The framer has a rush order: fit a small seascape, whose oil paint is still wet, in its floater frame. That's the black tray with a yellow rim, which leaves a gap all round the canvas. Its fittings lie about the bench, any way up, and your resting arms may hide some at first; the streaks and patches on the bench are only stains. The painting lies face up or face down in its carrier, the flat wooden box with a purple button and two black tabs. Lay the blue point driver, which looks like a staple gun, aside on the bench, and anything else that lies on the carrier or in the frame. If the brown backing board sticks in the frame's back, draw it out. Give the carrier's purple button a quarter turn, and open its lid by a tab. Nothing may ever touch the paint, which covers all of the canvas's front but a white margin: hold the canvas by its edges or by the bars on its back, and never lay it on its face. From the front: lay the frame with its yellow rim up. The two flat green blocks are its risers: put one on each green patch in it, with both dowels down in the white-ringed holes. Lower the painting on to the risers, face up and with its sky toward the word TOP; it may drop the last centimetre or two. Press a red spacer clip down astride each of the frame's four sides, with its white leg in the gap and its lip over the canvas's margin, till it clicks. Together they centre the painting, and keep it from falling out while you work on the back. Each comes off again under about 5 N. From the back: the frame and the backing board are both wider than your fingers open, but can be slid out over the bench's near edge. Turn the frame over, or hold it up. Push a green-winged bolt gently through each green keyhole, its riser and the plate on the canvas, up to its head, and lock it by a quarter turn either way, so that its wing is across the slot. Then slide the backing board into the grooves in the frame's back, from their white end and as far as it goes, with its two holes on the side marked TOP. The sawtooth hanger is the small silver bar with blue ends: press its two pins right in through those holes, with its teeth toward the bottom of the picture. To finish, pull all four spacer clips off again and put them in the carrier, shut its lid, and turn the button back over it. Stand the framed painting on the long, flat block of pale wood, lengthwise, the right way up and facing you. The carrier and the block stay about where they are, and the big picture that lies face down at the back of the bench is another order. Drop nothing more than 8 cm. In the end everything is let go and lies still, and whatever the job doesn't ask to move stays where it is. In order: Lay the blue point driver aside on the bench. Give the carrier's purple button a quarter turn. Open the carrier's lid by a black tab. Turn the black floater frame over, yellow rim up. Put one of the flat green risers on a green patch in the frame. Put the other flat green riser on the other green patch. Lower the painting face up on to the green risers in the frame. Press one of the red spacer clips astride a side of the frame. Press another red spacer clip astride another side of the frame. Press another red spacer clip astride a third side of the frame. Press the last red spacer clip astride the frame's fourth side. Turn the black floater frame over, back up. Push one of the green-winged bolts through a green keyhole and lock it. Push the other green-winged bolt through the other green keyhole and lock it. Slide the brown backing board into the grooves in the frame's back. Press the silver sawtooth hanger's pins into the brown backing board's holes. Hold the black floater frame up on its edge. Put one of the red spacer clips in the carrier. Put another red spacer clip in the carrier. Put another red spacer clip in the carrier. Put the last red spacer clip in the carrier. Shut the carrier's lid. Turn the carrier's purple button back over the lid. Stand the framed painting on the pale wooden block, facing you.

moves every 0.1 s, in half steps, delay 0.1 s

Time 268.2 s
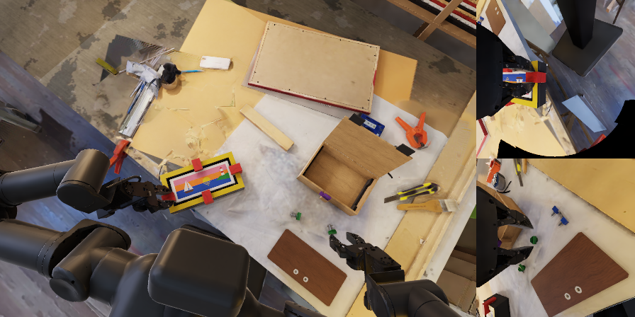C574 R585730249496592538401500487049e581592191 L442726281531594512466500594029e352655263

L488500495
L490500495
L490500495
L490500497
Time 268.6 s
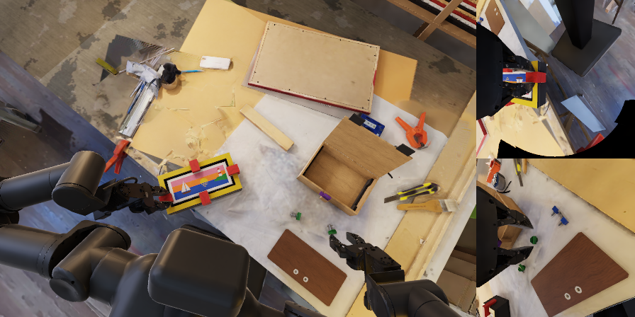C574 R585730249496592538401500487049e581592191 L439726280531594511466500594029e352658259

L494500498
hold
hold
hold
